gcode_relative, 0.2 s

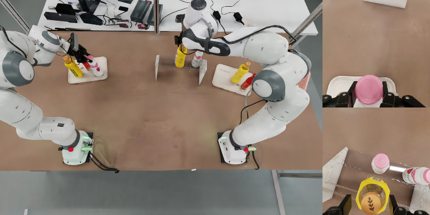R 570 -178 307, 24 5 -97, 19 -98 0, 61. L 543 460 191, 11 -59 -80, -98 -19 1, 40. Camera -201 -21 1158, 36 -2 -93, 0 -100 2

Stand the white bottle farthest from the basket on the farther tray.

T1 G91 G1 X0.0 Y0.0 Z0.0 A0.0 B0.0 C0.0 S61.0
T2 G91 G1 X-0.2 Y0.4 Z0.0 A0.0 B0.0 C0.0 S0.6
